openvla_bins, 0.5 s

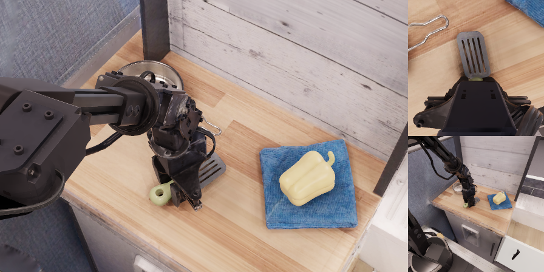R -32 57 666, 2 54 84, 53 71 -47, 20. Camera 595, 0 -56 -83

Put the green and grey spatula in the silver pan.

127 114 109 128 128 128 53
